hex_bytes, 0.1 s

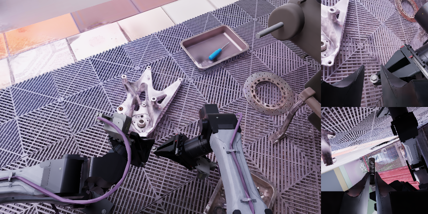R -3 613 184, -75 65 -13, -18 -39 -91, 8. L -38 557 205, 52 30 80, 83 -40 -39, 25. Camera 804, 0 87 49, 100 0 0

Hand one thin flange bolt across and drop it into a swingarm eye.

7F37FC8017F27E8809FFF800800800800800800B8C
